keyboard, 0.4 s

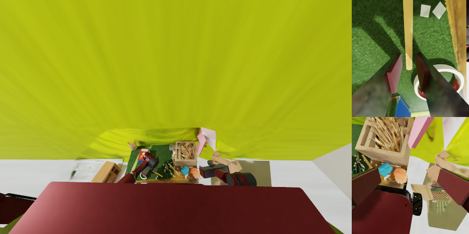R 232 751 274, -8 85 52, 99 0 16, 92. L -197 952 310, 0 100 0, -43 0 -90, 22. Base. Camera 965, 1 68 73, 100 -1 0

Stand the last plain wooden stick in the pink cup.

L> d1 f2 w1 B 0 0 0.1
